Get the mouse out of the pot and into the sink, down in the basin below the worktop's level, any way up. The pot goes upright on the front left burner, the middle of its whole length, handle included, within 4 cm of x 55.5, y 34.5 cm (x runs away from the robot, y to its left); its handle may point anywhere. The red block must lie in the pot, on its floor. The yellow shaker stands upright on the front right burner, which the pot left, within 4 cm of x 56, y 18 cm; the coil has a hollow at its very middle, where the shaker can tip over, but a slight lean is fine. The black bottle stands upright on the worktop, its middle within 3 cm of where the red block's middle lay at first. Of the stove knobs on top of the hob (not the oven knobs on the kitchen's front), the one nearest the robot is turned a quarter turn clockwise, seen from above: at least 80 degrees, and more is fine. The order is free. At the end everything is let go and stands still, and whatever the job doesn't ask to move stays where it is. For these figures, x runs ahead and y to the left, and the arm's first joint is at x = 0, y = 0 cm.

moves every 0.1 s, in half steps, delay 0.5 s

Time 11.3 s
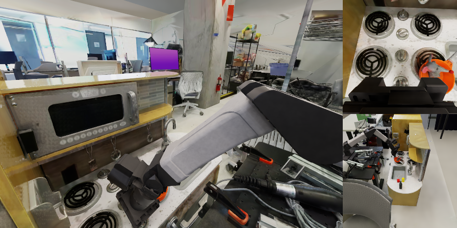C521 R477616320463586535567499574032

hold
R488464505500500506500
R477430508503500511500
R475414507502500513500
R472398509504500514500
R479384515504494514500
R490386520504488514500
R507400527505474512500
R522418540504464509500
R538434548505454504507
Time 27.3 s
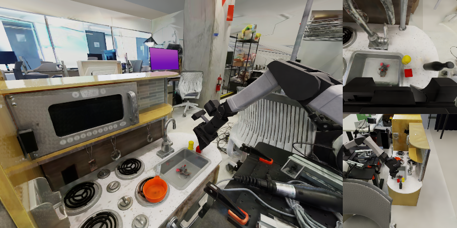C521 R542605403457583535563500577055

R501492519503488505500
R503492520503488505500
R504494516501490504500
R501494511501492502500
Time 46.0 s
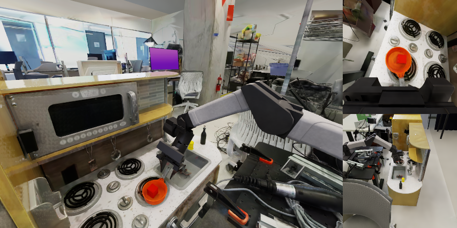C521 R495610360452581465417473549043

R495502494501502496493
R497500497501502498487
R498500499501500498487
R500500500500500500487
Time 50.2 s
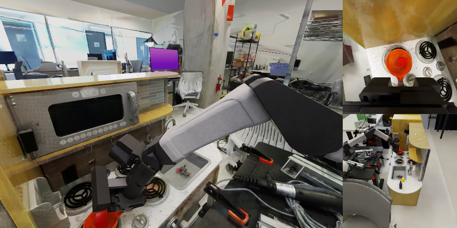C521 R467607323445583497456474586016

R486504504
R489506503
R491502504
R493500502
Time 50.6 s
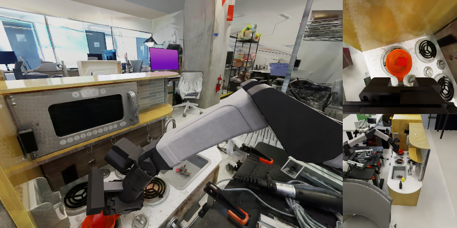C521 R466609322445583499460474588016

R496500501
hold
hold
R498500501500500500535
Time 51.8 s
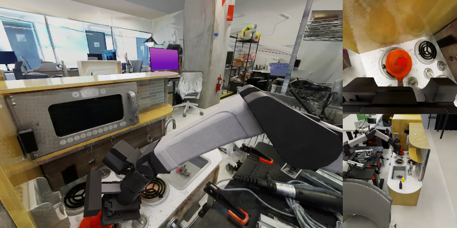C521 R463610322443582500461474588051

R486430504504500509500
R489416503502500507500
R493402504502500507500
R496392507502502507500
R502394513502504509500
R521410527500510508500
R540428543498516508500
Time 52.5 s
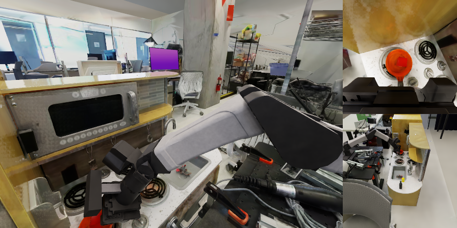C521 R464609322444583500461474588050

R554446557497524510500
R565456577497530512500
R563462577495528509500
R562464574495528509500
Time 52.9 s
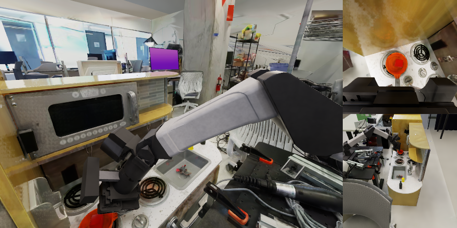C521 R464599322442582500462473588050

R559466569497528512500
R563466570497530512500
R548466556497524510500
R547466559497524510500
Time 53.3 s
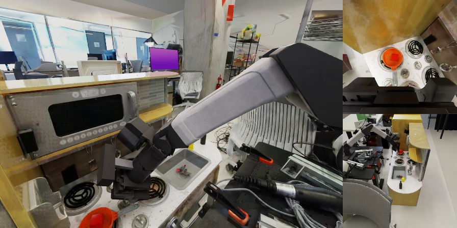C521 R472596328440580505472473592050

R550468564497526512500
R558468573497528512500
R549468562497524510500
R547468561497524512500
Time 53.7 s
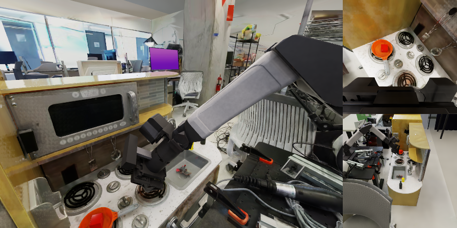C521 R481597338438578512486475596050

R546466563497524512500
R554468572496528513500
R545466561497522512500
R546478557495522509505
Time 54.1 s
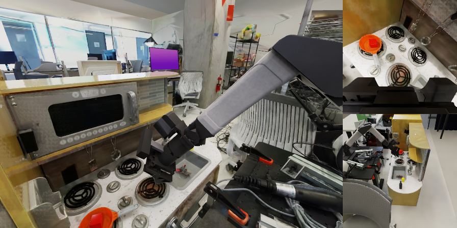C521 R489598347438576519500476597050

R547488553495522509505
R554498559493524508500
R553504549492522506500
R553510553492522506500
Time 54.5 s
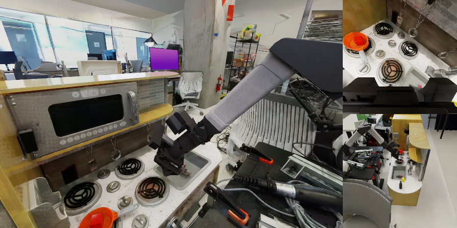C521 R497598357438575525513478597050

R553518555490524505500
R559526563488526505500
R551526554490522505500
R542512564493522508500
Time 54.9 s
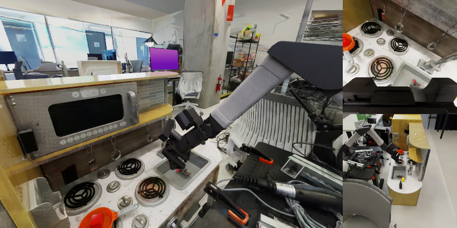C521 R503598366439573532526480595055

R531496573497522512500
R531488586498526514500
R529490571497522512500
R536496571495522511500
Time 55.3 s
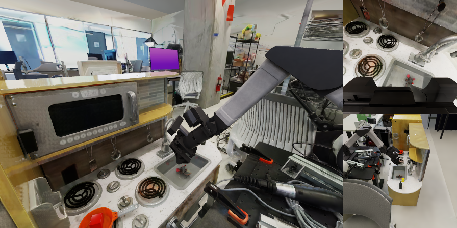C521 R511601375442573537538484591055

R538502571495524511500
R544506577493526510500
R539506559493520508500
R539504561493522508500
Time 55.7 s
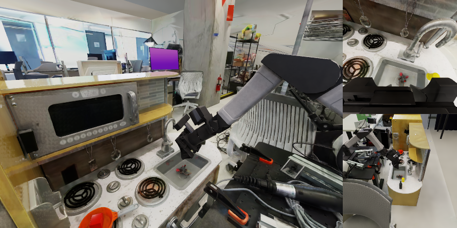C521 R517602385445571543550487586055

R534502562493522508500
R533500566495522509500
R531500551496516507500
R529500544496514505500
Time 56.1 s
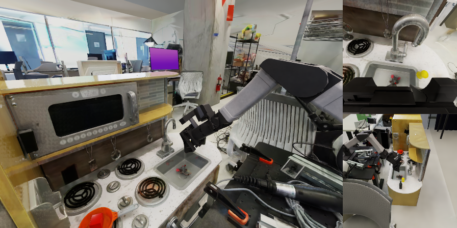C521 R522603397447570549561491579055

R526502539496514505500
R522502538498512506500
R525500534497512503500
R526502533497512503500
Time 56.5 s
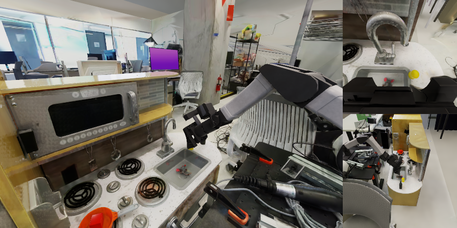C521 R527604405450569552569495572055

R520500525499508502500
R521500523499508502500
R520500525499508502500
R521500527498508501500
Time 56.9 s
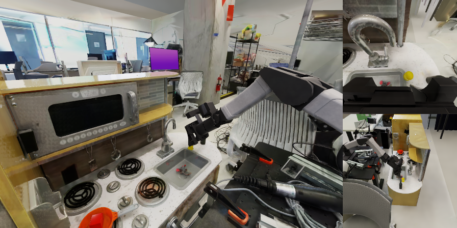C521 R529604410452569554573497568055

R525500528498510501500
R522500525499508502500
R520500518499506502500
R517500513
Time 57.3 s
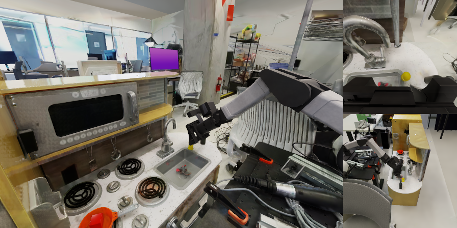C521 R530605412452568555575499566055

R515500513
R515500513
R515500513
R514500510
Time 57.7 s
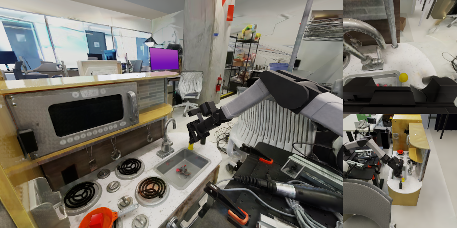C521 R531605415453568556577500564055

R508498507
hold
hold
hold
hold
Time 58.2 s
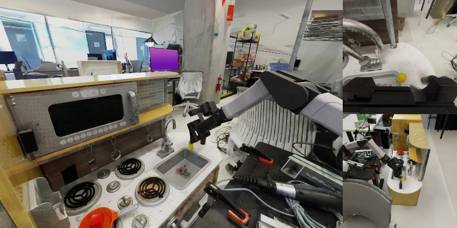C521 R532605416454568556577500563055

R494506500
R491510504
R483522510
R476530510500502500500
R475530507
R481526507
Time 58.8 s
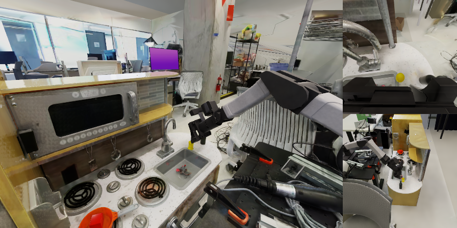C521 R533605417454568557578500563055

R480520505
R478512504
R479510502
R479508500
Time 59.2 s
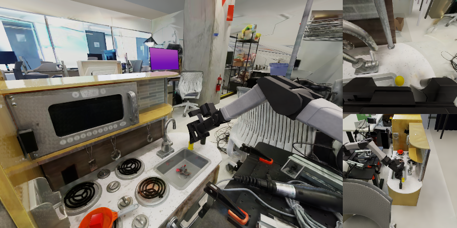C521 R532608420455568557579500562055

R480510498
R478512498
R478512496
R481508494
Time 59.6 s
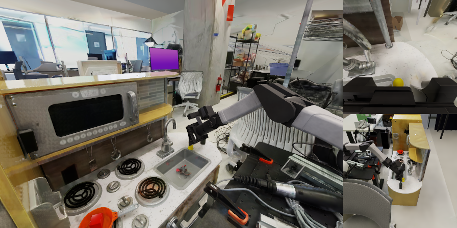C521 R531612422456568558580500561055

R482504491
R482500491
R482498491
R482498491500496500493
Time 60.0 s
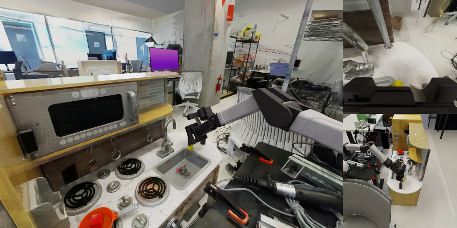C521 R530614423456568558580500560055

R484498491500496500493
R485498494500498500487
R491500495500498500487
R496500499500500500487
R502502501500500500487
